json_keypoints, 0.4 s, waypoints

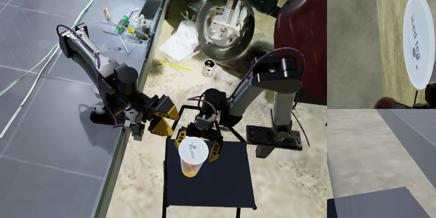R -171 9 294, -97 23 -1, 23 97 3, 92. L -145 95 405, -49 -87 -10, 5 8 -100, 93. Camera -557 106 1116, 55 2 -84, 12 -99 5
{"right": {"points": [-54.0, -18.3, 295.0, -183.6, -45.8, 292.6, -158.1, 63.7, 295.6]}, "left": {"points": [-85.7, 199.5, 416.1, -141.8, 100.2, 348.4, -147.2, 90.8, 460.9]}}

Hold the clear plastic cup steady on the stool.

{"right": {"points": [-71.5, -5.9, 286.0, -200.7, -35.7, 285.9, -176.8, 74.7, 283.9]}, "left": {"points": [-86.3, 199.9, 416.7, -141.7, 100.6, 348.6, -147.2, 90.7, 461.0]}}
